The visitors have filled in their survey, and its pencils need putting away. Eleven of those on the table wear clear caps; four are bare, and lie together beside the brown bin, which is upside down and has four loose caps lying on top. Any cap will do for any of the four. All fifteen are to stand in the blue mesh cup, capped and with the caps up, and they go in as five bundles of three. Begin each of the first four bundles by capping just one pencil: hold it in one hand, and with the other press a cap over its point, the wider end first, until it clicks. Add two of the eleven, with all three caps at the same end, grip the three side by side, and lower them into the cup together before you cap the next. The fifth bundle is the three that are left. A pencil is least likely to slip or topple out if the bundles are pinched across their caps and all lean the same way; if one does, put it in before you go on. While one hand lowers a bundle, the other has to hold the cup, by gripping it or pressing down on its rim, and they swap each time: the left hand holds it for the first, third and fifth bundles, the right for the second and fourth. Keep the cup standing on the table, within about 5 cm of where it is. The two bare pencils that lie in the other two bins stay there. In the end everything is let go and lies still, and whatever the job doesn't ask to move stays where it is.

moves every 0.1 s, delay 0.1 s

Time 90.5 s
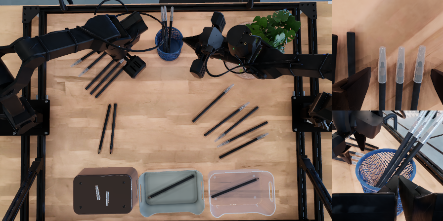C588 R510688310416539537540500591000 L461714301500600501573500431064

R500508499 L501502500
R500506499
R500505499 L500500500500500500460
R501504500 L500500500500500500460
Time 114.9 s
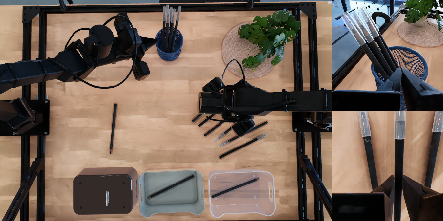C588 R543712259499600500560501420008 L491683307585540534537500407000

R499509499
R500503499
hold
R500500500499500500514
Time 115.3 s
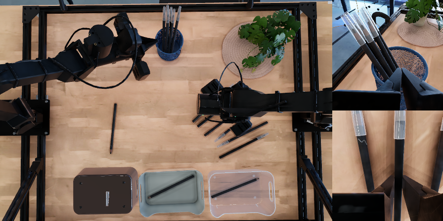C588 R543715258499600500560501420008 L491683307585540534537500407000

R500500500499500500507
hold
hold
hold
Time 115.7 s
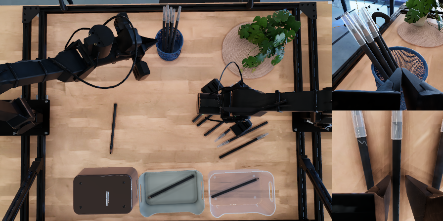C588 R543715259499600500560501420015 L491683307585540534537500407000

hold
hold
R505489496
R512479492499502499500
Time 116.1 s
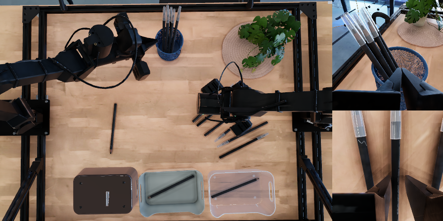C588 R543714258498600500560501420015 L491683307585540534537500407000

R534481475496505497506
R552487462494509496506
R560491456493510496510
R561491456493511496507
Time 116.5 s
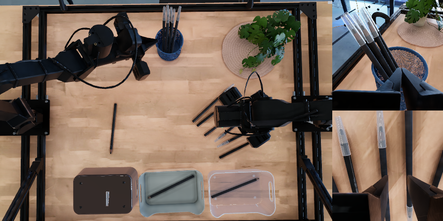C588 R561707246502600493552493415022 L491683307585540534537500407000

R549493465495509497507
R536494474496506498500
R518497487498503499500
R506499495
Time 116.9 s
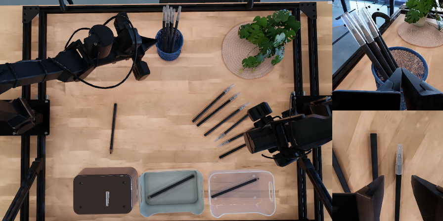C588 R577705235505599487543487411029 L491683307585540534537500407000

hold
hold
hold
R500507499500500500493
R499514498500499500493
